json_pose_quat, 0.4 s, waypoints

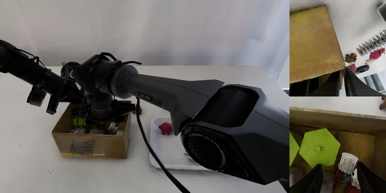R 392 96 63, 35 4 -94, 12 -99 0, 46. L 458 184 95, 17 -66 -73, 96 -5 27, 6. Camera -8 -16 457, 80 1 -60, 0 -100 -1
{"right": {"position": [0.392, 0.096, 0.063], "rotation": [0.010, -0.982, -0.059, -0.177], "gripper": 0.046}, "left": {"position": [0.458, 0.184, 0.095], "rotation": [0.329, 0.708, 0.604, -0.160], "gripper": 0.006}}

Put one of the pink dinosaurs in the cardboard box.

{"right": {"position": [0.391, 0.098, 0.126], "rotation": [0.037, -0.976, -0.077, -0.202]}, "left": {"position": [0.458, 0.184, 0.094], "rotation": [0.331, 0.709, 0.603, -0.157], "gripper": 0.001}}
